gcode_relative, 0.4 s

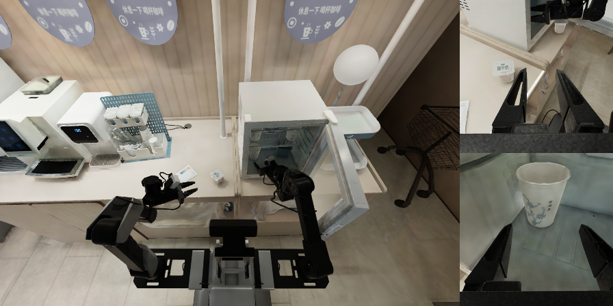R 527 -176 110, 91 38 -15, 39 -92 1, 75. L 297 167 235, 49 -83 -26, -86 -51 1, 30. Camera -113 -4 965, 64 1 -77, 0 -100 -2

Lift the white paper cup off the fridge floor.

T1 G91 G1 X53.2 Y18.2 Z-7.5 A2.0 B-5.8 C-0.7 S73.8
T2 G91 G1 X0.0 Y0.0 Z0.0 A0.0 B0.0 C0.0 S30.2
